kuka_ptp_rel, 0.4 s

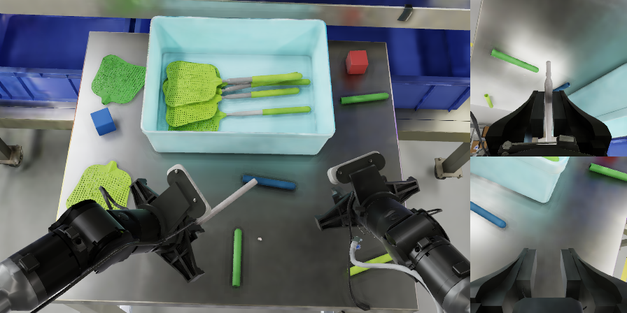R joints 23 74 -39 -18 23 13, 312 -199 76, 59 12 -80, 37 -92 14, 25. L joints -44 76 -52 -6 39 15, 231 54 105, 31 -42 -85, 82 57 2, 8. Camera 16 9 842, 41 -2 -91, 2 -100 3

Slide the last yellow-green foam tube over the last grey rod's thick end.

R: PTP_REL {A1 -4.89, A2 0.62, A3 -1.09, A4 6.61, A5 7.46, A6 -23.31}
R: GRIP(26.5)
L: PTP_REL {A1 -6.12, A2 -1.76, A3 2.08, A4 20.93, A5 1.62, A6 -9.02}
L: GRIP(0.0)
